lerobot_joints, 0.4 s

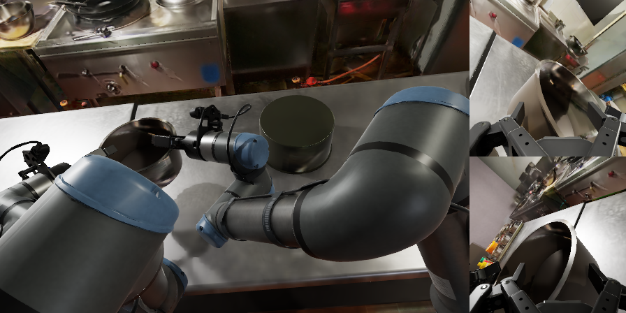R joints -34 -123 -105 28 96 43, 515 285 224, 42 84 -35, 50 -54 -68, 88. L joints -23 -76 -141 -58 22 48, 464 437 228, 84 -39 -37, -4 -73 68, 88. Camera -18 -7 827, 61 12 -78, 7 -99 -10
{"right_j1.pos": -33.7, "right_j2.pos": -123.3, "right_j3.pos": -104.8, "right_j4.pos": 28.0, "right_j5.pos": 96.2, "right_j6.pos": 43.1, "right_grip.pos": 100, "left_j1.pos": -22.6, "left_j2.pos": -76.2, "left_j3.pos": -141.1, "left_j4.pos": -58.2, "left_j5.pos": 21.9, "left_j6.pos": 48.0, "left_grip.pos": 100}

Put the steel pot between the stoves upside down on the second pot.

{"right_j1.pos": -34.4, "right_j2.pos": -122.4, "right_j3.pos": -106.0, "right_j4.pos": 27.4, "right_j5.pos": 96.3, "right_j6.pos": 44.3, "right_grip.pos": 100, "left_j1.pos": -25.9, "left_j2.pos": -78.7, "left_j3.pos": -140.6, "left_j4.pos": -54.1, "left_j5.pos": 22.8, "left_j6.pos": 44.3, "left_grip.pos": 100}
